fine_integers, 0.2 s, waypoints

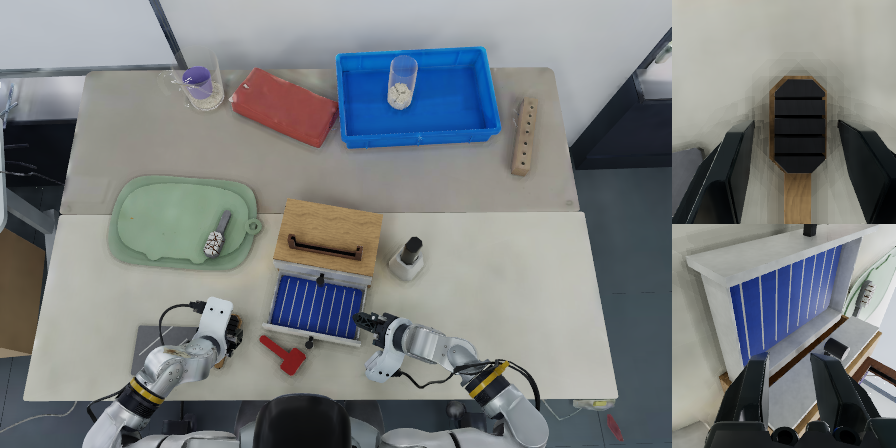R 238 -84 90, 38 65 -66, 11 68 73, 23. L 232 183 24, 48 -13 -87, -25 -97 0, 46. Camera 56 -44 1085, 35 1 -94, 1 -100 -1
23765,-8412,8970,3708,25812,10887,2269,23165,18300,2360,29456,-3745,7881,4629

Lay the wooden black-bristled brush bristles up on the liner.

23745,-8404,8919,3689,25785,10979,2370,23502,18164,1439,29485,-3756,8013,4710
